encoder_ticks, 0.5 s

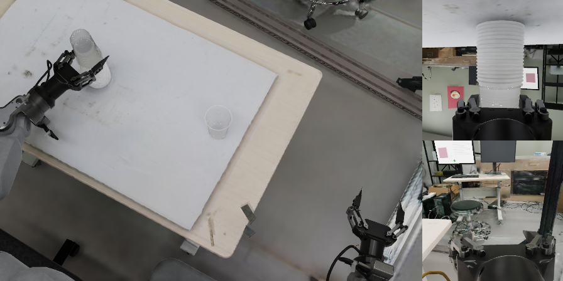R joints -77 81 33 114 7 -24 -7, 535 -214 147, 95 13 -28, 14 -99 0, 88. L joints 59 -35 -16 -50 111 29 -46, 555 577 133, 96 -26 -1, 26 96 0, 63. Camera 120 10 1271, 29 16 -94, 47 -88 0
1171,2972,2422,3350,2124,1774,1963,88,2717,1655,1867,1483,3310,2381,1526,63

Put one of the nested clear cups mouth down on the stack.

1171,2972,2422,3350,2124,1774,1963,88,2707,1622,1828,1511,3352,2372,1505,86
